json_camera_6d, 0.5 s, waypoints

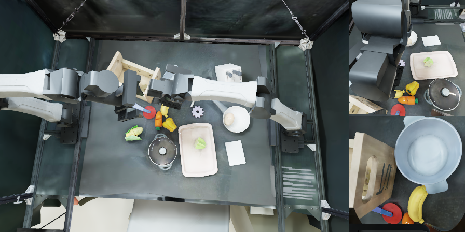R -40 -49 921, -19 -10 98, 95 25 21, 54. L -115 -35 744, 77 14 62, 0 98 -22, 74. Camera 983, 0 -23 -97
{"right": {"position": [-0.040, -0.049, 0.921], "rotation": [0.260, -0.964, -0.049, 0.947, 0.245, 0.208], "gripper": 0.054}, "left": {"position": [-0.115, -0.035, 0.744], "rotation": [0.640, -0.167, -0.750, -0.004, 0.975, -0.221], "gripper": 0.074}}

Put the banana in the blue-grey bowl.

{"right": {"position": [-0.034, -0.047, 0.941], "rotation": [0.297, -0.954, -0.030, 0.948, 0.291, 0.133], "gripper": 0.054}, "left": {"position": [-0.115, -0.035, 0.744], "rotation": [0.640, -0.167, -0.750, -0.004, 0.975, -0.221], "gripper": 0.074}}
